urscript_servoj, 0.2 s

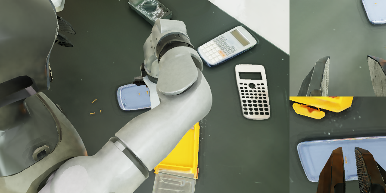R joints -108 -19 99 29 -55 -72 15, 269 -16 56, 1 -3 -100, -80 60 -3, 11. L joints 11 56 41 -37 -22 64 -73, 206 223 119, 47 -52 -71, -68 -73 8, 37. Camera 9 -247 695, 33 35 -88, 73 -68 0
servoj([-1.8881, -0.3390, 1.7343, 0.5119, -0.9597, -1.2497, 0.2614]) # right
rq_move(222) # right
servoj([0.1961, 0.9757, 0.7238, -0.6505, -0.3774, 1.1168, -1.2770]) # left
rq_move(140) # left

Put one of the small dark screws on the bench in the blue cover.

servoj([-1.8934, -0.4534, 1.7263, 0.3904, -0.8740, -1.2390, 0.3341]) # right
rq_move(98) # right
servoj([0.1903, 1.0198, 0.6792, -0.6721, -0.3761, 1.1228, -1.2790]) # left
rq_move(220) # left
